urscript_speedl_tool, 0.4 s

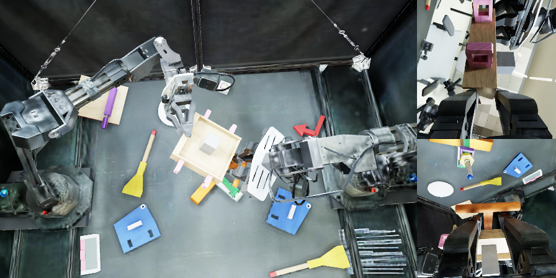R 49 660 158, -53 84 8, -39 -16 -91, 24. L -54 613 218, 33 8 -94, 30 -95 2, 19. Camera 981, -1 95 32, 100 1 0

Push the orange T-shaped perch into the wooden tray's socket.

speedl(in_tool([0.007, 0.000, -0.001, -0.01, 0.00, -0.01]), a=5) # right
rq_move(255) # right
speedl(in_tool([0.000, 0.000, 0.000, 0.00, -0.01, -0.01]), a=5) # left
rq_move(255) # left
